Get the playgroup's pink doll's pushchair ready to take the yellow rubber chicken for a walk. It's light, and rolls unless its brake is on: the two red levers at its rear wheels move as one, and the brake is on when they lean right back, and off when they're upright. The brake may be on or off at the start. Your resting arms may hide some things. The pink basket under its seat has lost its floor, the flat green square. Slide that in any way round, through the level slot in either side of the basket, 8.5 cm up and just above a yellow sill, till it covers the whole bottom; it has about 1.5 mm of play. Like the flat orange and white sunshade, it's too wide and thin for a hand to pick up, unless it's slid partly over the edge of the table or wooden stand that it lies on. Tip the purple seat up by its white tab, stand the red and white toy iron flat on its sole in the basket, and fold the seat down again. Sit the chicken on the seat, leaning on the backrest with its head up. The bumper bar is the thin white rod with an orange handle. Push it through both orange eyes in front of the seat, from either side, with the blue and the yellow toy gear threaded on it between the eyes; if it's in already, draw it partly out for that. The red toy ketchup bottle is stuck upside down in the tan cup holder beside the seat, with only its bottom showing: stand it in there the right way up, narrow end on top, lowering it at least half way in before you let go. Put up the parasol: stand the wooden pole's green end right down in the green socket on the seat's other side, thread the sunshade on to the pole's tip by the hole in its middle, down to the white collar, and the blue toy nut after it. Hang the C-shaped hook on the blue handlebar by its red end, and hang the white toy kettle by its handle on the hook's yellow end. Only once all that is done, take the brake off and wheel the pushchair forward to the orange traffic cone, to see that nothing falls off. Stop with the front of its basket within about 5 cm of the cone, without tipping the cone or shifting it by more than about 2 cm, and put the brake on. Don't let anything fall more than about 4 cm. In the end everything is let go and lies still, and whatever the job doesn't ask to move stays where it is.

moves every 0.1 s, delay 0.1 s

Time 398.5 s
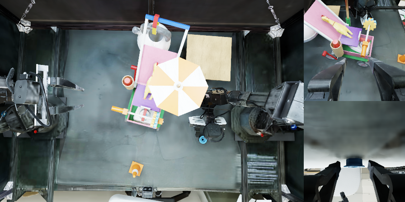C585 R564716225500553415600497499043 L456630265587549500501499400036

hold
R500492512
R499485523501500501500
R498483526
R497485523
R500496507500500499500
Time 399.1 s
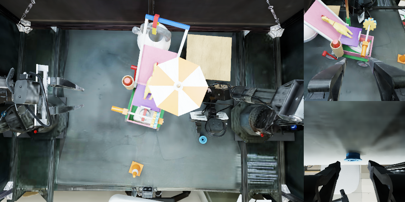C585 R565712231500553415600498499043 L456630265587549500501499400036

R501505494500499498500
R501506492
R501504493
R500501498499500500500
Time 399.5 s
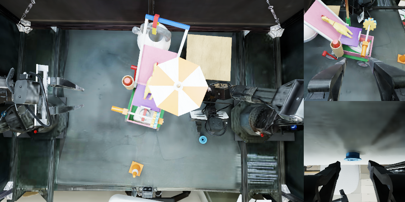C585 R565712231501553415600497500043 L456630265587549500501499400036

R497500501500501501500
hold
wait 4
R502506491500500499500
R504512483499499498500
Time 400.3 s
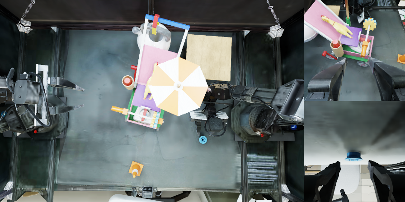C585 R565712231500553415600498499043 L456630265587549500501499400036

R505513479
R504512480
R503507487
R502503493
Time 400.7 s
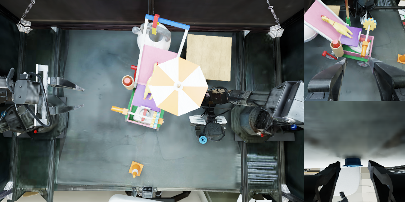C585 R565716226501553415600497499043 L456630265587549500501499400036

R502501497500499499465
R503501497500499499465
R503501497500499499476
R502501497500499500476
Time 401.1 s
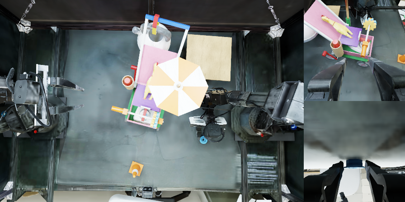C585 R565716225501553415600497499033 L456630265587549500501499400036

R503501498500499499476
R501500499500499500490
R500499500
hold
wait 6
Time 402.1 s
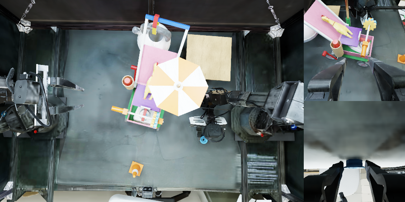C585 R565716225501553415600497500033 L456630265587549500501499400036

hold
R499479502498503500490
R499458504496506499490
R498439511489515499490
R498431519484521498490
R496425526485522499490
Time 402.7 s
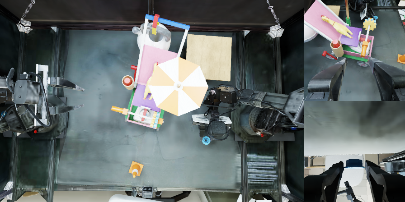C585 R564701227493546412599496490033 L456630265587549500501499400036

R496423528489520500490
R494422528498516501490
R492422528505514501490
R490422524512515502490
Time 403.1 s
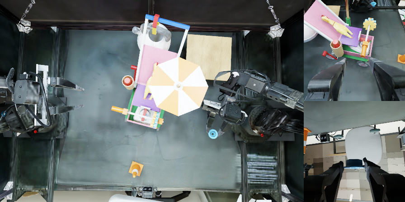C585 R563675235474538411595492469033 L456630265587549500501499400036

R488423523516517502490
R483423521517521503490
R479423520515524505490
R472424523511529507490
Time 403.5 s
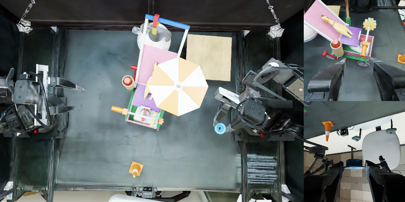C585 R560648242457553427586500449033 L456630265587549500501499400036

R466425527507532508490
R457432533502534507490
R452439538498534506490
R444453546494535503490
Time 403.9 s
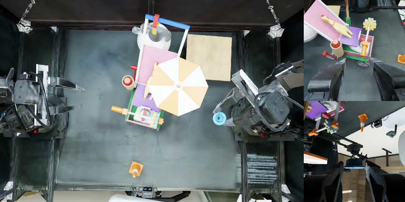C585 R549625251431555454560508420033 L456630265587549500501499400036

R439463551492535501490
R440479547492531500490
R444491541493527500490
R465504526496517500490
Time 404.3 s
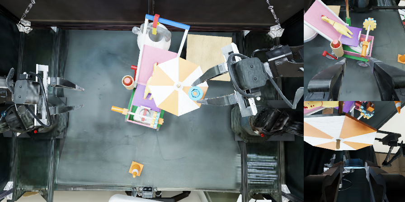C585 R530615264418554480523499403033 L456630265587549500501499400036

R483513513499508501490
R493511506500503501490
R496507503
R497501503
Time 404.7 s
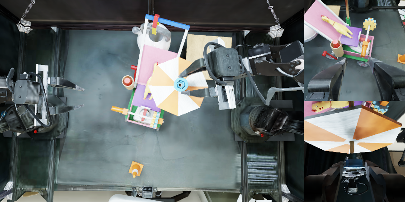C585 R525618268417555487513496401033 L456630265587549500501499400036

R498499504
R498498504
R498499504
R498498504
R498498503
R498499504
R498498504
R498498504
R497499504
R497498504
R498498504
R498499504
R497499505
R497498504
R497498503
R498499504
R498498504
R498498505
R498498504
R497498504
R497498504
R498498504
R498498505
R498498505
R497498504
R497498504
R499503506
R499507508500502500490
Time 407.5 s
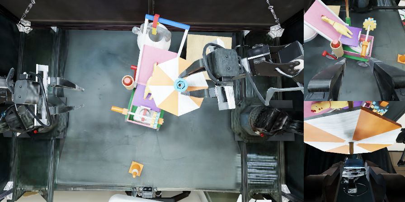C585 R525619268417555487513496401033 L456630265587549500501499400036

R499506508
R499502508
R499499506
R499497504500501502490
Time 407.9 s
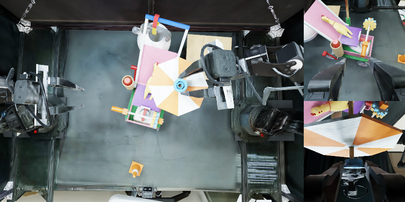C585 R525620268418556487513496401033 L456630265587549500501499400036

R499496504
R499496504
R499497505
R499497505
R499497506
R499497506
R499497505
R499498505
R499499505
R499498505
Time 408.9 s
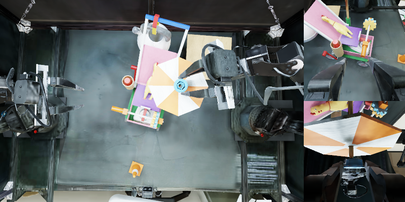C585 R525620268418555486514496401033 L456630265587549500501499400036

R499498504
R499499504
R499499504
R499499505
R499499504
R499499503
R499499503
R499499502
hold
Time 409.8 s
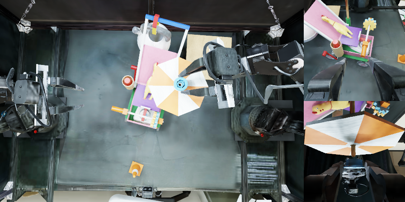C585 R525620269417554487513496401033 L456630265587549500501499400036

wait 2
R500502502
R501502503
R501505503
R501507502
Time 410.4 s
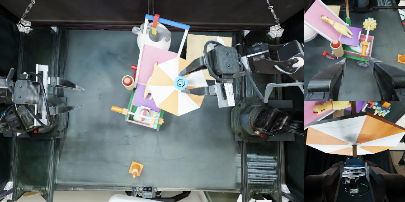C585 R525620270417554487513496401033 L456630265587549500501499400036

R500507500
R501507499
R500509500
R500500500500500500490
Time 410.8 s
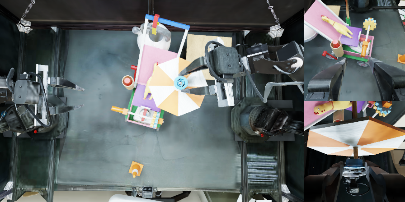C585 R525621270416553488512496401033 L456630265587549500501499400036

R500500500
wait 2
R500499499500500500490
R500496497
R500495496501499501490
R500498497
R500501497
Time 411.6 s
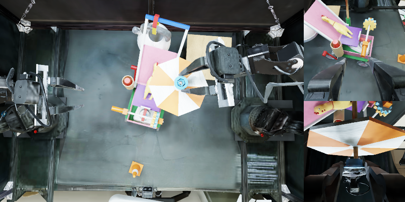C585 R525621270416552488512497401033 L456630265587549500501499400036

R500503497
R499506497499499499490
R499507497
R500510498
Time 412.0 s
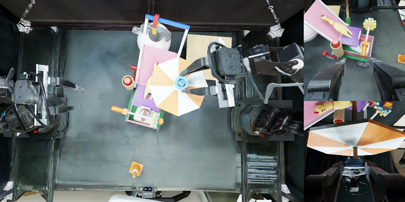C585 R525621270415552488512497401033 L456630265587549500501499400036

R500512499
R500513499
R500500500500500500490
hold
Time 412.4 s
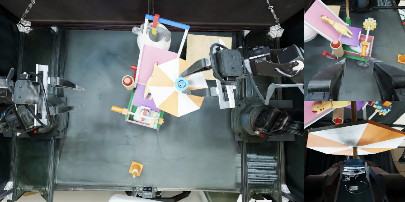C585 R525621269414550488512497401033 L456630265587549500501499400036

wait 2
R499498501
R498494501
R497494501
R496496499
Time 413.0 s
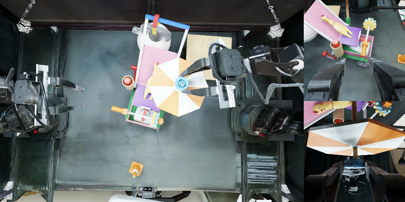C585 R525620269415551488513498401033 L456630265587549500501499400036

R497497499
R497498499
R498498499
R499498499
R499498499
R499499499
R499497499
R499499499
hold
R499499499
hold
R499497498
R500498499
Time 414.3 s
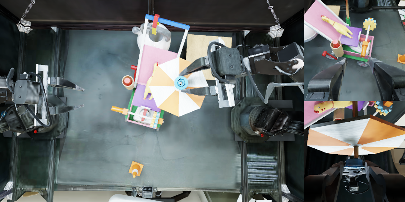C585 R525620270415551488512497401033 L456630265587549500501499400036

R500499498
hold
R500497498
R500495496500499501490
R500495497
R500497497
R500500497
R500503497
R500506497
R500508498
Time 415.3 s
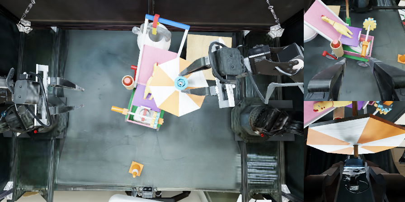C585 R525620270414550488512497401033 L456630265587549500501499400036

R501508498
R501509498500500499490
R501511499
R500500500500500500490
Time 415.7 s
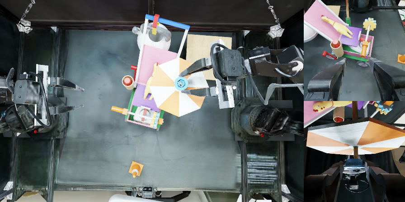C585 R525621269413549489512498401033 L456630265587549500501499400036

R500500500
hold
hold
hold
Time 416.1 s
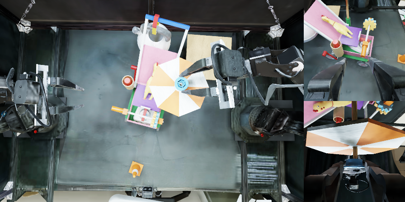C585 R525621269413549489512498401033 L456630265587549500501499400036

hold
R498500502
R496498504
R497498504
R498497503
R499497502
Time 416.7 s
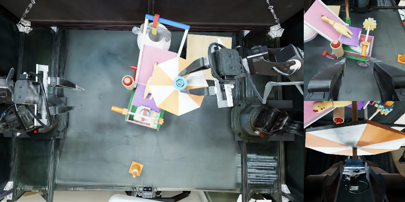C585 R524621270414549488512498401033 L456630265587549500501499400036

R500500501
R501502500
R502504500
R502507500
R502507500
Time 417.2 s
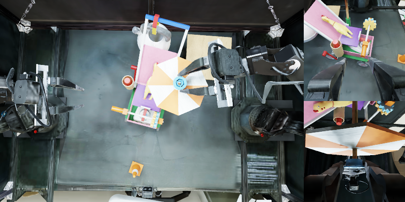C585 R524622270414549488513498401033 L456630265587549500501499400036

R502507499
R502507500
R502508500
R502507500
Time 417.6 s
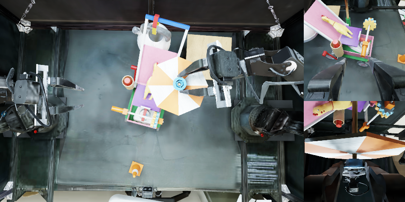C585 R525624270414549488513498401033 L456630265587549500501499400036

R502508500
R502506500
R502504500
R502502501
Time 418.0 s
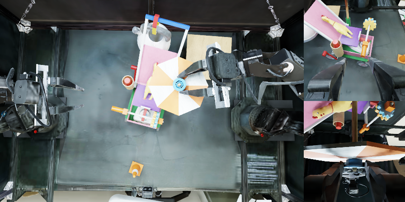C585 R525626270413549488513498401033 L456630265587549500501499400036

R501502500
R500501499
hold
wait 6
R500502499
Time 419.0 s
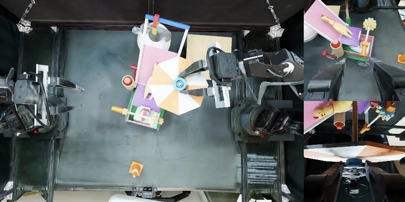C585 R525626270413549489512499401033 L456630265587549500501499400036

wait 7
R499501500500500500518
R500501500500500500518
R500501500500500500514
hold
